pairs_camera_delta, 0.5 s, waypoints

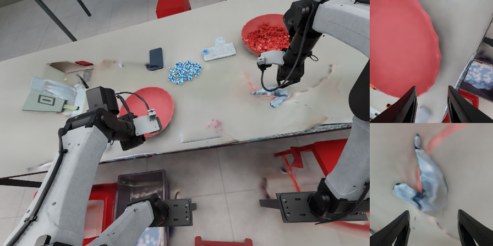R 348 -159 588, 17 39 90, 27 -90 34, 59. L -158 35 574, 15 12 98, 36 92 -17, 40. Camera 603, -20 -42 -89

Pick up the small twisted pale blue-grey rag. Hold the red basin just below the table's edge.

R: position x=-2 y=-1 z=+26 rotation rx=-3.8 ry=-1.7 rz=-8.6 grip=+1 | L: position x=+5 y=+8 z=+15 rotation rx=+1.0 ry=+0.5 rz=+9.1 grip=-1
